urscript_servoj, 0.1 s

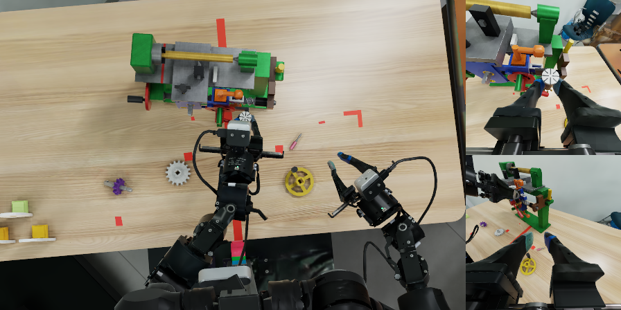R joints -44 50 14 101 35 31 16, 251 -215 224, 80 54 -26, 56 -83 -2, 19. L joints -9 3 42 100 1 33 48, 350 -42 226, 85 -21 -48, -18 -98 10, 14. Camera 175 0 1470, 8 -1 -100, -9 -100 0
servoj([-0.7644, 0.8686, 0.2489, 1.7712, 0.6087, 0.5374, 0.2846]) # right
rq_move(205) # right
servoj([-0.1619, 0.0530, 0.7346, 1.7524, 0.0165, 0.5694, 0.8291]) # left
rq_move(216) # left

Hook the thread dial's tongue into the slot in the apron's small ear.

rq_move(203) # right
servoj([-0.2297, 0.0881, 0.7480, 1.6848, 0.0986, 0.5988, 0.8998]) # left
rq_move(255) # left
